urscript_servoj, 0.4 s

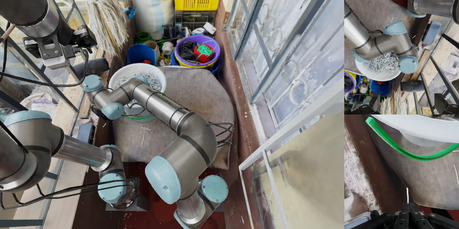R joints 134 -74 89 -110 -84 -114, 338 315 217, 0 13 -99, -38 -92 -12, 3. L joints 19 -107 32 -16 -61 -90, 276 237 718, 47 16 -87, -34 94 0, 87. Camera -135 -47 1064, 52 1 -86, 1 -100 -1
servoj([2.3375, -1.2896, 1.5495, -1.9214, -1.4734, -1.9825]) # right
rq_move(247) # right
servoj([0.3377, -1.8645, 0.5665, -0.2782, -1.0566, -1.5744]) # left
rq_move(1) # left

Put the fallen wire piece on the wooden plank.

servoj([2.3133, -0.9544, 1.0117, -1.7386, -1.4387, -2.3415]) # right
rq_move(255) # right
